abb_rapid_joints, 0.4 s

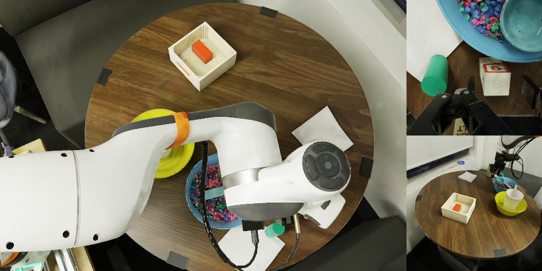R joints -21 23 3 -94 0 117 3, 635 -213 58, 1 1 -100, 39 92 1, 58. Camera 442 -228 827, 14 27 -95, 89 -46 0
MoveAbsJ [-21.3,22.9,2.8,-93.5,0.1,117.4,3.0], vmax, fine, tool0;
g_MoveTo 58.4;

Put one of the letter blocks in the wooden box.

MoveAbsJ [-21.0,22.3,2.5,-95.4,-0.5,118.6,3.5], vmax, fine, tool0;
g_MoveTo 5.6;
